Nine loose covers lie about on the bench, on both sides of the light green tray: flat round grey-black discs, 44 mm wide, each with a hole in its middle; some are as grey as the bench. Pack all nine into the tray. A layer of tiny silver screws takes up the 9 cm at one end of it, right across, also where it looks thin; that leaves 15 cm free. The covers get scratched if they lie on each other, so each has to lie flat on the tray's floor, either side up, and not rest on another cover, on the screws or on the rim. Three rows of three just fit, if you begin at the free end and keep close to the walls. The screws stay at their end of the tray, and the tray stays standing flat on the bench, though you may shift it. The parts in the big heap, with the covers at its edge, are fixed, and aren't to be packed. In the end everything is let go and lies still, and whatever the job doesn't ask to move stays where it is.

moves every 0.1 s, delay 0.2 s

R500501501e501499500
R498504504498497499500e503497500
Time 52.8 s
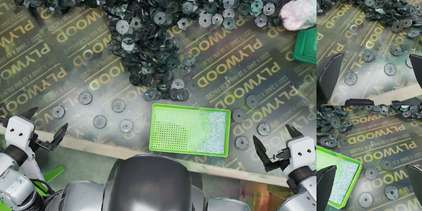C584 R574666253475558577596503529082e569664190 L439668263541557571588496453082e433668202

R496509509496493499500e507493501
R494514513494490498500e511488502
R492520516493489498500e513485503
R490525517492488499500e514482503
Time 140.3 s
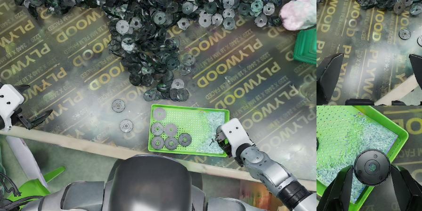C584 R554704252476587544587499549042e583633204 L431671274552570549569499428081e421643207

R484503501
R483502502
R483502501498498500490
R483502502
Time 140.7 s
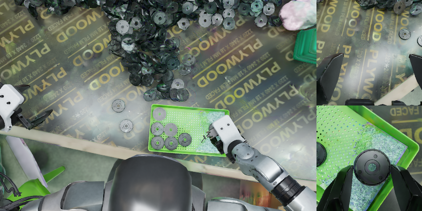C584 R549705254476587543587499550042e583639206 L431671274552570549569499428081e421643207

R485502502
R484502502
R484502502
R483502503499498500490
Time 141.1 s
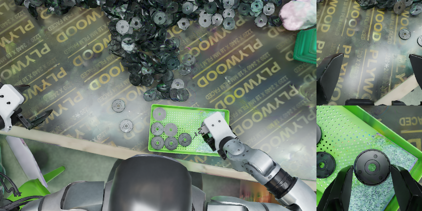C584 R543705256475587542586500551042e583646210 L431671274552570549569499428081e421643207

R484502503
R485502504
R484501504
R484501505499498500490
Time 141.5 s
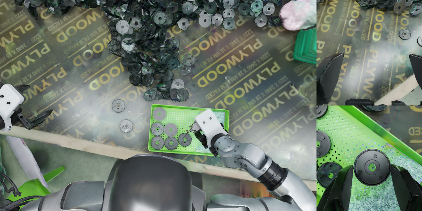C584 R537706258475587542585500552042e581652214 L431671274552570549569499428081e421643207

R485501504
R485501504
R485501504
R485500505
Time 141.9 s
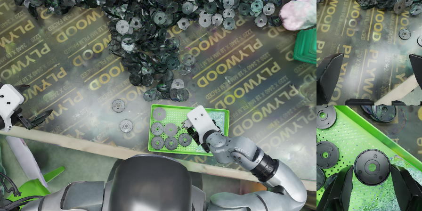C584 R532706260474587541585500553042e578657219 L431671274552570549569499428081e421643207

R487500505
R488499504500498500490
R489499504
R489499504
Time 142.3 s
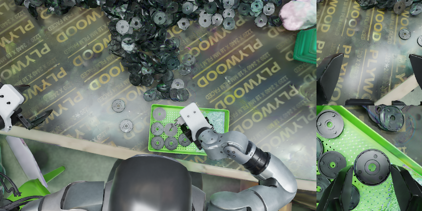C584 R528707262474588541585500553042e575660223 L431671274552570549569499428081e421643207

R489499504
R490498503
R492498503
R492498503
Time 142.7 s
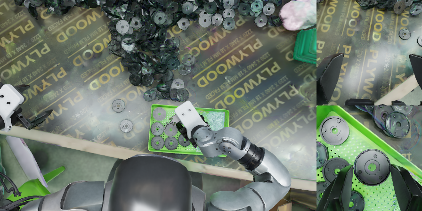C584 R525707263474588540584500554042e573662225 L431671274552570549569499428081e421643207

R492498504
R492497504
R493497503
R493497503
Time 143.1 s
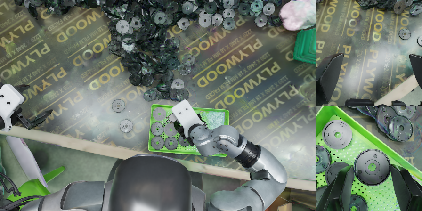C584 R523708264474588540584500554042e571663227 L431671274552570549569499428081e421643207

R493497503
R493497503
R493497503
R493497503
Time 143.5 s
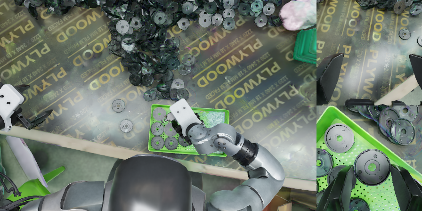C584 R522708265475588540584500554042e570664228 L431671274552570549569499428081e421643207

R492497503
R492497503
R492497503
R493497503
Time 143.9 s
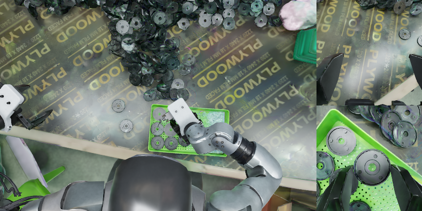C584 R520708265475588540584500554042e569665229 L431671274552570549569499428081e421643207

R495496502
R496496502
R496496502
R497496502
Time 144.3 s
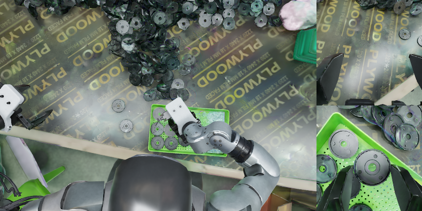C584 R519708265475588540584500554042e568665230 L431671274552570549569499428081e421643207

R497496502
R497497501
R498498501
R498499500
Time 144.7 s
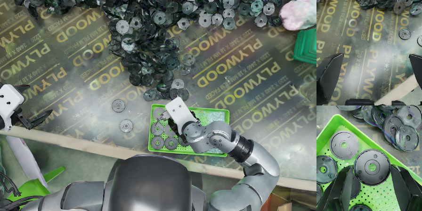C584 R519708266474588540584500554042e568665230 L431671274552570549569499428081e421643207

hold
hold
hold
hold
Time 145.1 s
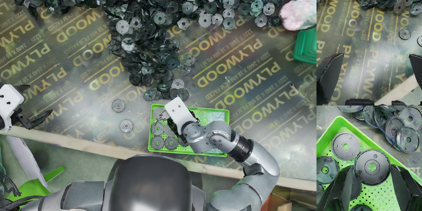C584 R518707266474588541584500555042e568665230 L431671274552570549569499428081e421643207

R500502499
R500505498
R501511499
R501515500
R501518501
R501515501
R501512501
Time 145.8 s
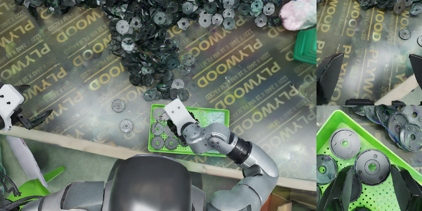C584 R518711265474588541584500555042e567666229 L430671274552570549569499428081e421643207

R501510500
R501508500
R501506500
R499503500
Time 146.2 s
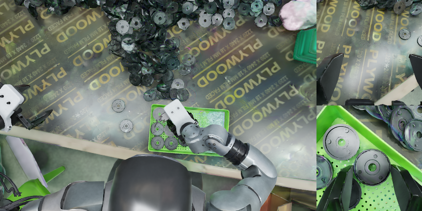C584 R518714265474587541584499555042e567667228 L430671274552570549569499428081e421643207

R496502500
R496501500
R497501500
R499501499500499499514
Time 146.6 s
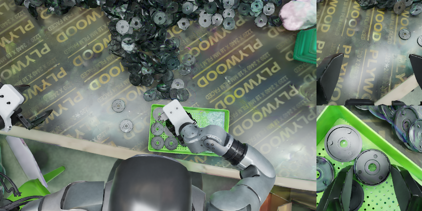C584 R517715265473587541584500555042e566668228 L430671274552570549569499428081e421643207

R500501499500499500508
R501501500500500500505
hold
hold
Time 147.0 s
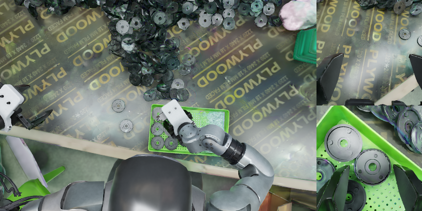C584 R517715265473587541583500555051e566668228 L430671274552570549569499428081e421643207

hold
R500495500
R500490500
R500483499
R500478500
R498476500
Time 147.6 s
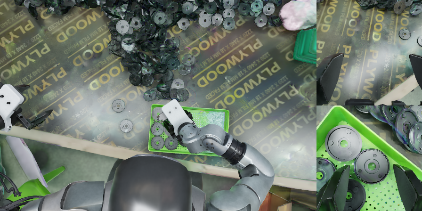C584 R517714266474587541584499555050e566668229 L430671274552570549569499428081e421643207

R495475500499498500500
R490483501499497500500
R485491500499496501500
R484499501499496500509
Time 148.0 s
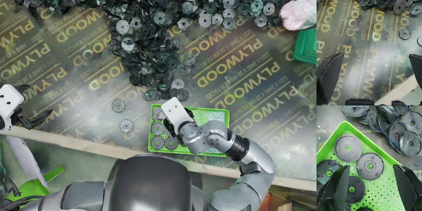C584 R516706266474587541583499555050e565666232 L430671274552570549569499428081e421643207

R485502501499496499509
R484503501499496499506
R484503501499496500500
R485503502499496500500
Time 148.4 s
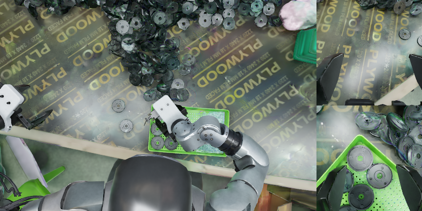C584 R511704267471587540581499559058e562666236 L430671274552570549569499428081e421643207

R485503504500496499500
R484503503500496499500e483505506
R485503503500496499500e483505505
R487502504500496499500
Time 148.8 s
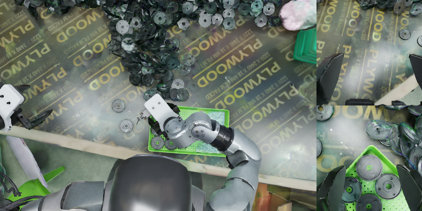C584 R504705268470587538578499562059e557667239 L430671274552570549569499428081e421643207

R487502506500497499500
R485502505500496500500
R484504503500496499500
R485503503500496499500
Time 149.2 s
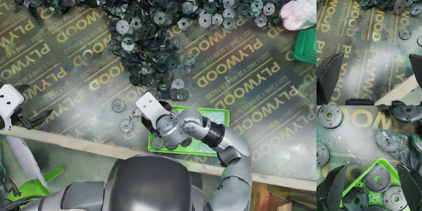C584 R499706269468587537575499566059e552668241 L430671274552570549569499428081e421643207

R483503503500496500500
R484503504500496500500
R485503504501496500500
R485504504501496500500
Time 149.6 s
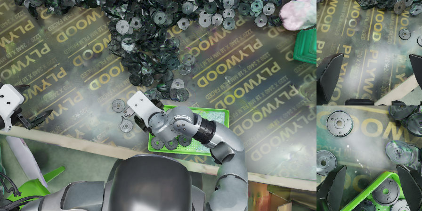C584 R493707270467588535572499569059e547668243 L430671274552570549569499428081e421643207

R485505504500496500500
R483505504500496500500
R484506504500496499500
R485506503501496500500
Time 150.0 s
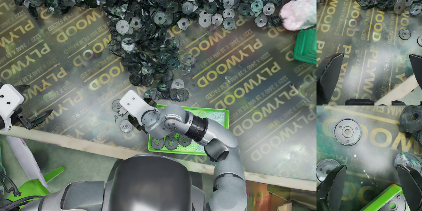C584 R488709271465588534569499573059e543667245 L430671274552570549569499428081e421643207

R487505503501497500500
R487504504501497500500
R487503504
R489503504500497500500
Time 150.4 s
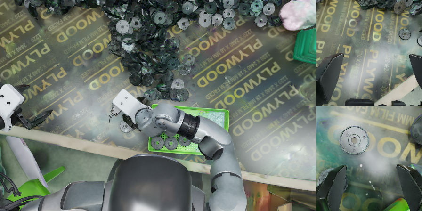C584 R484711272464588532566499575059e539666247 L430671274552570549569499428081e421643207

R491502503
R492502502
R492501502
R492501502
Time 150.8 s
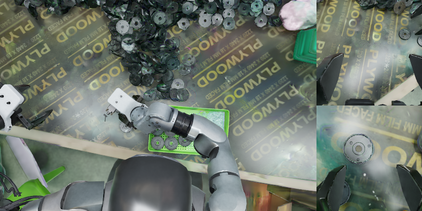C584 R480713273464588531564499577059e536664248 L430671274552570549569499428081e421643207

R492500503
R493500502501499500500
R493500503
R493500502
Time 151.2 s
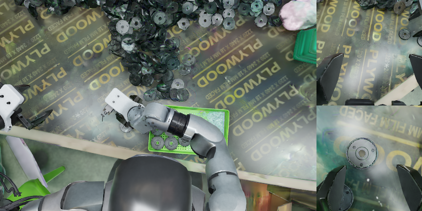C584 R478714273464588531564499577059e534664248 L430671274552570549569499428081e421643207

R493500502
R494500502
R494500502
R494499502501498500500
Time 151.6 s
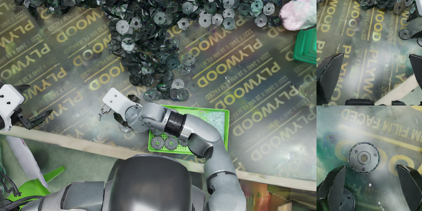C584 R477715274464588531563499577059e532664248 L430671274552570549569499428081e421643207

R494499502
R494500502
R493500501
R493500502
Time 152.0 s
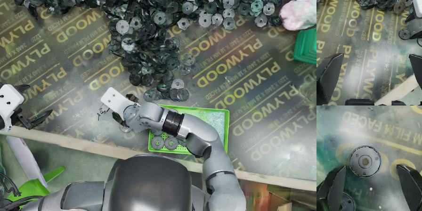C584 R475715274464588530563499578059e531663248 L430671274552570549569499428081e421643207

R495499502
R497499502
R497498501
R497498501
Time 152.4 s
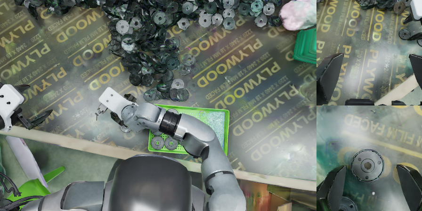C584 R474716274464588530563499578059e529663248 L430671274552570549569499428081e421643207

R497497501
R498497501
R498498501
R498499500
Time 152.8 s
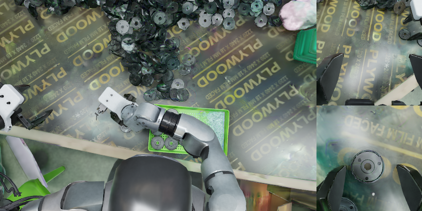C584 R474716275464588531562499578059e529663248 L430671274552570549569499428081e421643207

hold
hold
hold
hold
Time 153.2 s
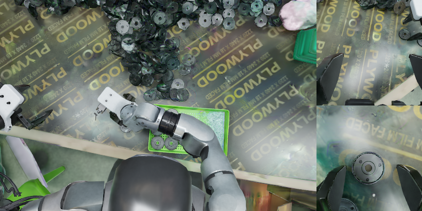C584 R473715275463588531562499578059e529662248 L430671274552570549569499428081e421643207

R500503498
R501506495
R500508495
R500509496
R500508499
R501509499
R500507499
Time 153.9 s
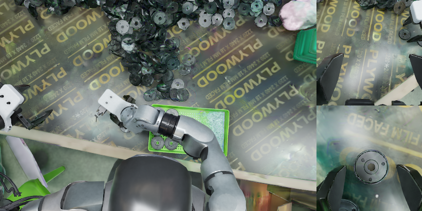C584 R473718274463588531562498578059e529664248 L430671274552570549569499428081e421643207

R501506499
R502505498499500500469
R503505498499500499469
R504505498499500499481
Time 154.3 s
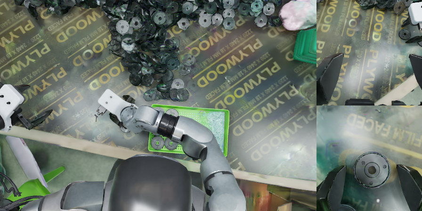C584 R472719274462587531562499579053e528664247 L430671274552570549569499428081e421643207

R504505498499500498487
R504504498499500498487
R505505498499500498487
R509498497
R513491496499501499490
R526480491499502499490
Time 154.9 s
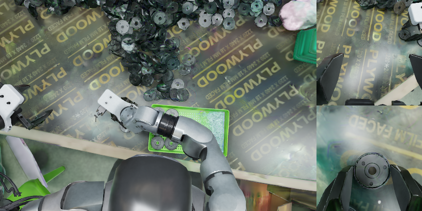C584 R472719274461587531562499579042e529664247 L430671274552570549569499428081e421643207

R534470490499503501490
R537462487500501503490
R537460486500500503490
R526469489500500503490
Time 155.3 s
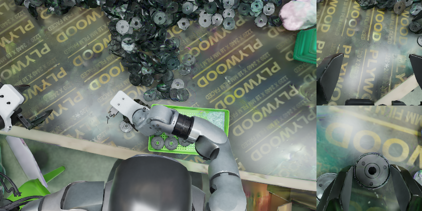C584 R484714272466589532564497576042e538666247 L430671274552570549569499428081e421643207

R516479492500501503490
R512489495500502503490
R514495496500502502490
R514496497500502502490
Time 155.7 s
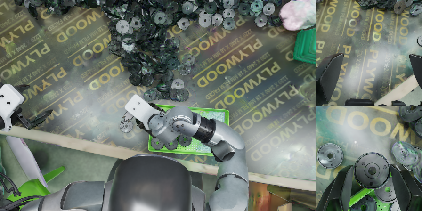C584 R494706268465588532565498576042e548666244 L430671274552570549569499428081e421643207

R513496497
R514497497500502502490
R514497497501503502490
R514497497501503502490
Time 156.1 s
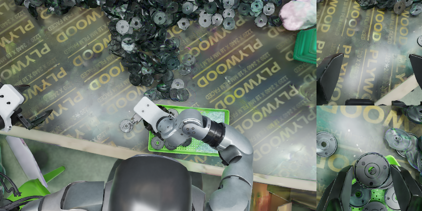C584 R500706266466588533567499574042e554667241 L430671274552570549569499428081e421643207

R513497498501502502490
R513497498501502502490
R514497498501503502490
R514497498501503501490
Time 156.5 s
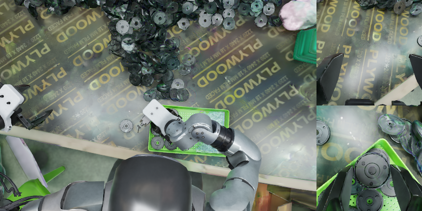C584 R505706264467588533569499572042e558667238 L430671274552570549569499428081e421643207

R514497499501503501490
R514497499501503502490
R515498499501503502490
R515498499502503502490
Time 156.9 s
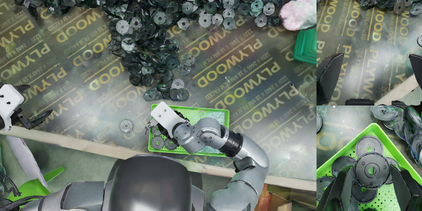C584 R511707263468588534571499570042e563666234 L430671274552570549569499428081e421643207

R514497500502503501490
R513497500502503501490e514491492
R512497500e513491493
R511499498
